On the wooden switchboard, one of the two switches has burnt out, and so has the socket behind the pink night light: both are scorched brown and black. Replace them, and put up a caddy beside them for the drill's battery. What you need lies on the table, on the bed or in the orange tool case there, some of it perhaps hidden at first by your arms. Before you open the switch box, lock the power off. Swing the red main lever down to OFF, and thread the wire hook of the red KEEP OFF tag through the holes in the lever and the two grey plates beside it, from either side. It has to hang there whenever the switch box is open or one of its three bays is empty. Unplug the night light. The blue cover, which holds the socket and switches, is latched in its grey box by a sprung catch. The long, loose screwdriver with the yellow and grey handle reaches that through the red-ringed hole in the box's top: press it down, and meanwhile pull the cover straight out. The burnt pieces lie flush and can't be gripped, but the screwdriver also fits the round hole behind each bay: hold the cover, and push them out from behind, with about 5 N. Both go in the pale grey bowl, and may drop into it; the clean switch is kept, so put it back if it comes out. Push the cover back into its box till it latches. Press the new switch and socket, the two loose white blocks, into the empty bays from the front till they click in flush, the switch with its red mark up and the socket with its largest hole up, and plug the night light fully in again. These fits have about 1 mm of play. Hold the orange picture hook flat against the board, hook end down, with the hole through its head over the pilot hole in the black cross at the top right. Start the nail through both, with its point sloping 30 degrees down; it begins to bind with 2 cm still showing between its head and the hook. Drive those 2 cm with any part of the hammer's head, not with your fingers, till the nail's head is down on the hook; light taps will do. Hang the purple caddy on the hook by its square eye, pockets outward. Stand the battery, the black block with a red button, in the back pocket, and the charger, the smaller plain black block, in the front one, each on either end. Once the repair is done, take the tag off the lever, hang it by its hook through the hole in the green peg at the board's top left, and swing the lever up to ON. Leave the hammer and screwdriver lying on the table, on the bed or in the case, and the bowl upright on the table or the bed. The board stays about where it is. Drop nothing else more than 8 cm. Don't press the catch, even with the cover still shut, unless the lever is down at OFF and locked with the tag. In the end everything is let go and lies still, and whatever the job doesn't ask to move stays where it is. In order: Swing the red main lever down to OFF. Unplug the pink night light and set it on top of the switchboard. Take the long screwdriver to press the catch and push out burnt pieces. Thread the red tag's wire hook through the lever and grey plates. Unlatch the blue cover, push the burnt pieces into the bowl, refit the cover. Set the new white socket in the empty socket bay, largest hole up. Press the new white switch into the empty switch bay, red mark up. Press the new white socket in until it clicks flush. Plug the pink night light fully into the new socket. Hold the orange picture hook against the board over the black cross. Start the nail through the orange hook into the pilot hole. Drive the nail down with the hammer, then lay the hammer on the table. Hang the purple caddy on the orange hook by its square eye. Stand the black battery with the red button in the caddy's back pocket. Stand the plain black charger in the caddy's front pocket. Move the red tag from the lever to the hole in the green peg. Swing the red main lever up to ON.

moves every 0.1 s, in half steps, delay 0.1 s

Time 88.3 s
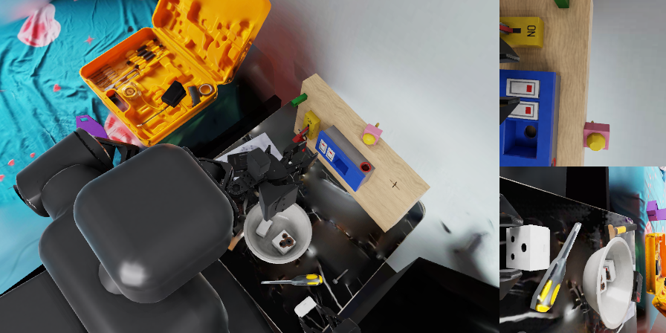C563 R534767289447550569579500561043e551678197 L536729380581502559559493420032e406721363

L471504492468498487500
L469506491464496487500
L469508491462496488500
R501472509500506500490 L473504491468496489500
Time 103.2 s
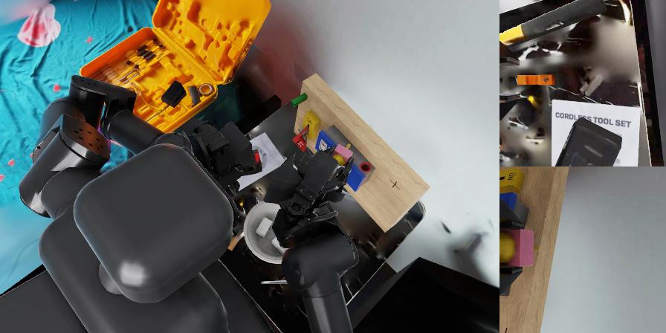C563 R550706364560525576578499438035e537717244 L484754360510598486582500557028e405699388

R474576495500520504490
R475576494497518502490
R481566495497518502490
R482558497498514504490
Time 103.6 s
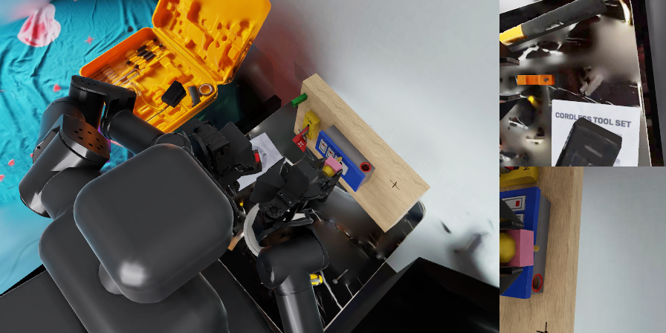C563 R546718363571524566568499427035e527723244 L484754360510598486582500557028e405699388

R486546497499512503490
R491532496498510501490
R499524503498506501490
R507516507
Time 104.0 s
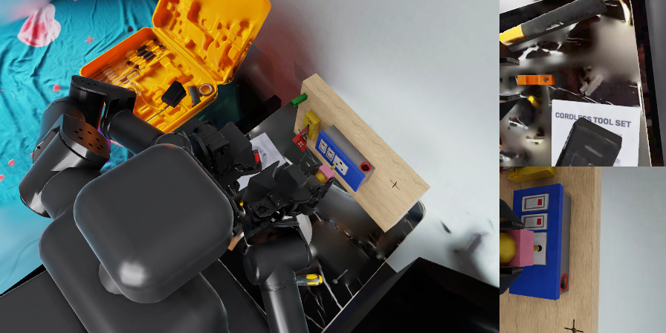C563 R544726362576525560562500422035e522725246 L484754360510598486582500557028e405699388

R511512507500504500490
R511508507
R511506507500504500490
R514506508
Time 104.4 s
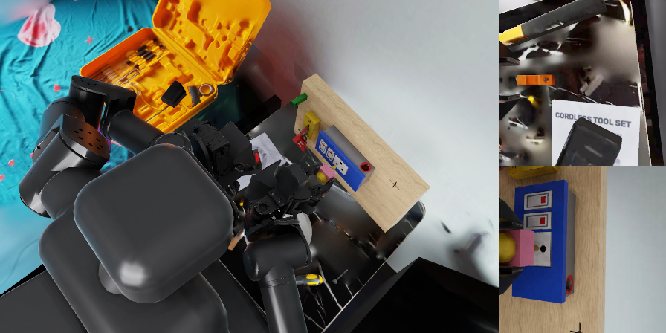C563 R545729364577526558561500420035e521726247 L484754360510598486582500557028e405699388

R512506509500504500490
R509502504
hold
hold
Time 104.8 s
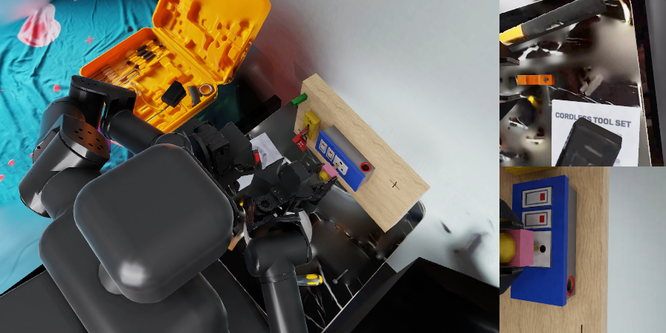C563 R547730365578526557559499419035e520726249 L484754360510598486582500557028e405699388

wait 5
R502500503
R507500507
R511500510
R512500509
R511502510
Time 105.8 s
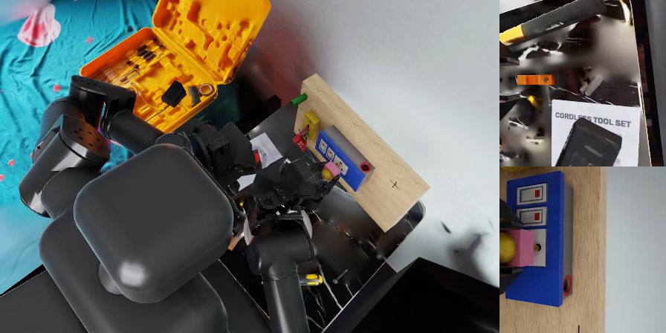C563 R549730366578526557559499419035e521725250 L484754360510598486582500557028e405699388

R511502510
R512500509e517492508
R512500509e520492506
R512500509
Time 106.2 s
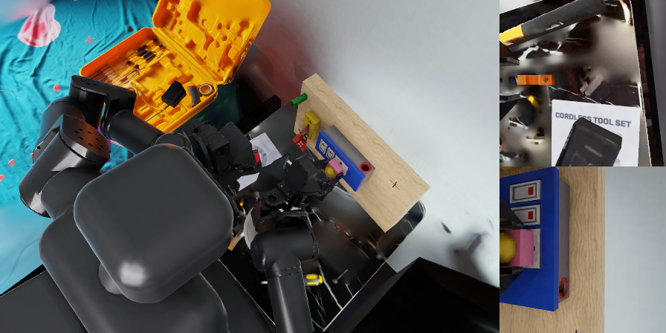C563 R551730368578526557559500419035e522725252 L484754360510598486582500557028e405699388

R512502509
R508502505
R505502504
R505502504
